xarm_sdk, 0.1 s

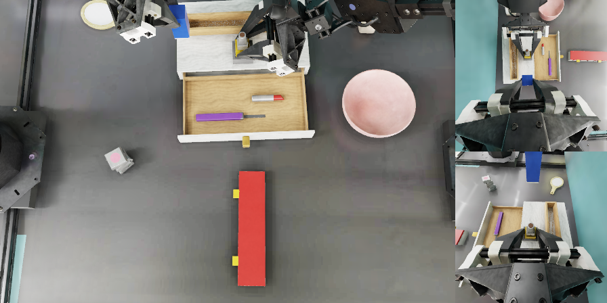R 216 -1 78, -7 82 -57, 100 8 -1, 26. L 211 111 188, 3 -50 -87, -100 -6 0, 25. Camera -164 -9 804, 23 4 -97, 3 -100 -4
right.set_servo_cartesian([216.2, -0.6, 78.1, -179.3, -55.3, 94.1])
right.set_gripper_position(331)
left.set_servo_cartesian([211.4, 110.6, 188.0, 179.9, -30.0, -86.8])
left.set_gripper_position(327)

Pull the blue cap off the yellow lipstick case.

right.set_servo_cartesian([217.6, 0.8, 79.7, -179.6, -55.3, 94.2])
right.set_gripper_position(463)
left.set_servo_cartesian([211.4, 110.6, 188.0, 180.0, -30.0, -86.7])
left.set_gripper_position(192)
